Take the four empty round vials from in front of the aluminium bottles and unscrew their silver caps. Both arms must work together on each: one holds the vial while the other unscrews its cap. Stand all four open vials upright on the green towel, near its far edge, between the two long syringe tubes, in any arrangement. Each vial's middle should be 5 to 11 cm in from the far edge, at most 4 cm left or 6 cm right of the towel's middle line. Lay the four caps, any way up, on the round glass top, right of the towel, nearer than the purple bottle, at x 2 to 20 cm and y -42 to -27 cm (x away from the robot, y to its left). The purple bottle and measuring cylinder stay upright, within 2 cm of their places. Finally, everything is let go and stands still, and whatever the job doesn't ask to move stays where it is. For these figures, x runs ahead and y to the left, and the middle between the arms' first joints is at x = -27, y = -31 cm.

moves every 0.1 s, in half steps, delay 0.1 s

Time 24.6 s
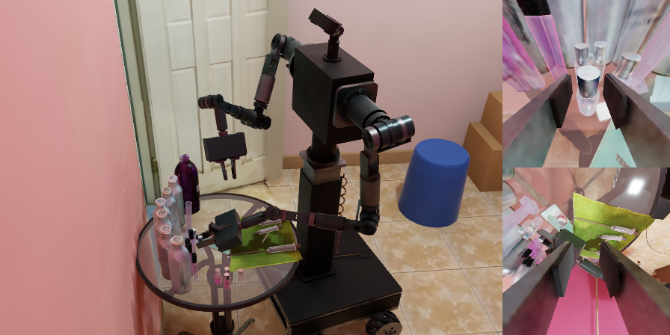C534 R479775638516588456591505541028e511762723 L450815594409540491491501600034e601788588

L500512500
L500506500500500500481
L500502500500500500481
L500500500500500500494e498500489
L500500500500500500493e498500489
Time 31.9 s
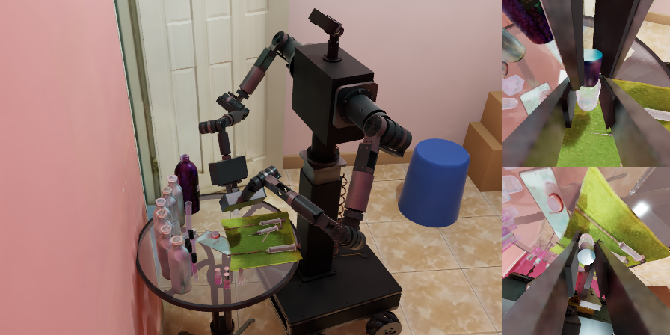C534 R483795628517588455561526575016e487758740 L483801627473580554591504540022e566748530

R497500503482404549500 L500500500500500500490
R497500503482406549500
R497500503482406551500 L500500500500500500504
R497498503482404549500
R497498503482404549500e485484505 L500500500500500500490
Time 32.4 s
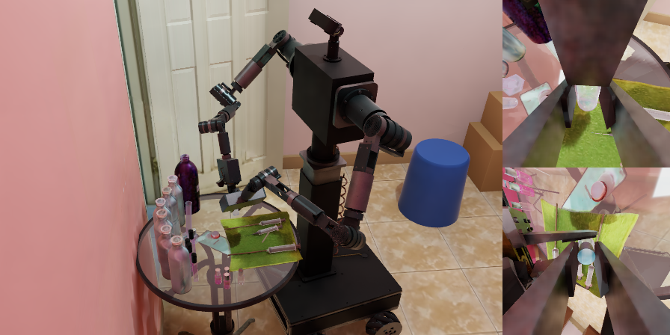C534 R482795628516588455459547578016e478751744 L483802627473580554591504540022e566748530

R499498502482406549500e488488504
R502498501482406549500 L500498500500500500504
R497498503483410547500
R497498503484416543500 L500500500500500500490
R497494503488436532500
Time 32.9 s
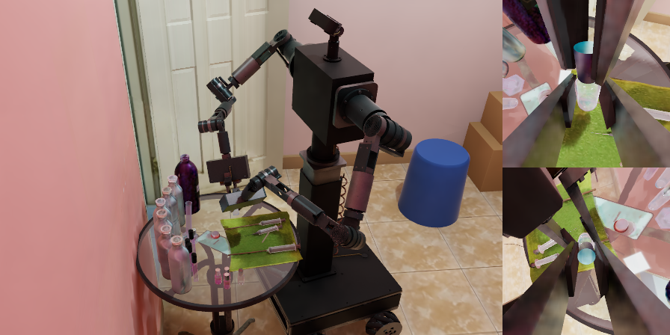C534 R482794629516588455402518501016e473746745 L483801627473580554591504540022e566748530

R497492508492458523500e496496505 L500500500500500500504
R497484509495476513500e497500508
R497478509498490506500 L500500500500500500490
R495482509
R495486509 L500500500500500500504
